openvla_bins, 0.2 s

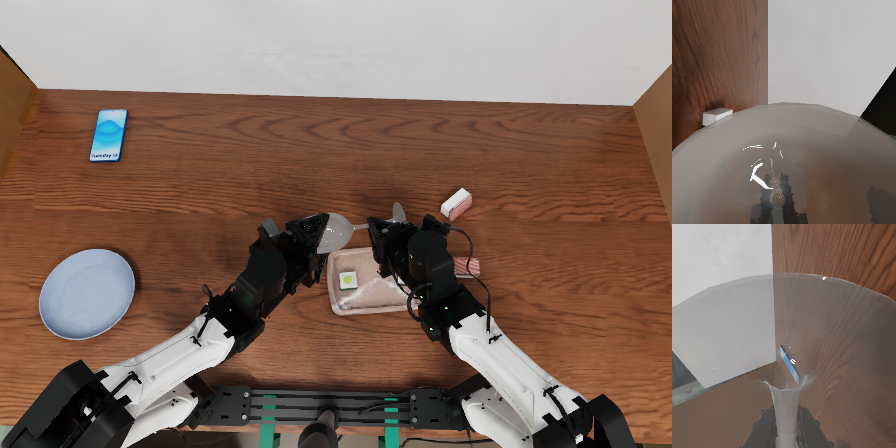R 68 -1 798, -49 -57 66, 2 75 66, 7. L -21 16 780, 58 -60 56, 0 -68 -73, 73. Camera 919, 1 -40 -92

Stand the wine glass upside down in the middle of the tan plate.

129 123 129 130 129 127 0 128 128 128 128 128 128 255
